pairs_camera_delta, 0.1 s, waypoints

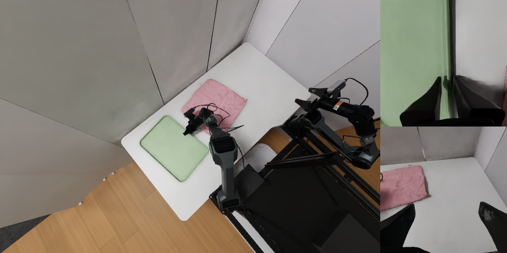R 575 -155 792, -52 -50 69, 80 -56 20, 100. L -14 29 993, -44 42 79, 60 -52 61, 20. Camera 977, 0 -29 -96

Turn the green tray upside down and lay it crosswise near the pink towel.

L: position x=-1 y=+2 z=+8 rotation rx=+0.2 ry=+0.2 rz=-0.1 grip=-20
